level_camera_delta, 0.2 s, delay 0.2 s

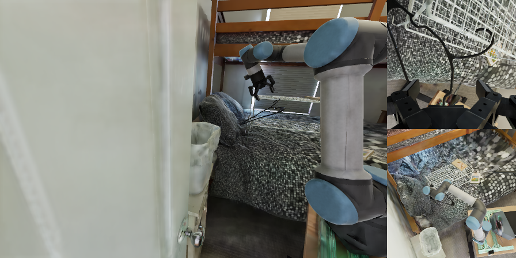R 441 117 950, 54 84 -2, 84 -54 4, 85. Camera 500, 1 34 94, 100 -3 0

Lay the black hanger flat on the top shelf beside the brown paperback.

R522524487501500500472
